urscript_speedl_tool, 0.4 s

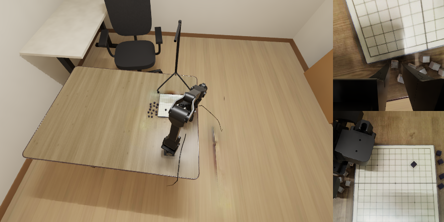R 147 841 452, -13 99 5, 31 -1 95, 18. Camera 865, 0 88 48, 100 0 0

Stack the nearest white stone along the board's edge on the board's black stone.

speedl(in_tool([-0.002, 0.000, 0.019, 0.00, 0.00, 0.00]), a=5)
rq_move(203)
